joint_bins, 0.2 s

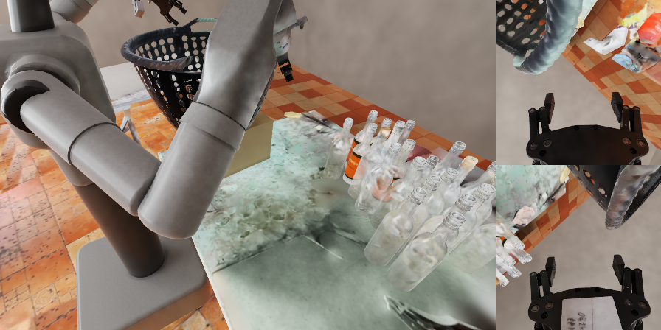R joints 58 56 -22 -99 -13 -44 68, 504 -205 501, 59 61 -52, -6 68 73, 70. L joints -83 93 50 -95 -4 -47 -72, 425 438 516, 69 -28 -67, -34 70 -63, 70. Camera 122 -721 692, 37 67 -65, 88 -48 2

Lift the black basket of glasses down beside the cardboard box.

162 132 97 123 129 123 132 255 125 143 127 103 139 121 141 255
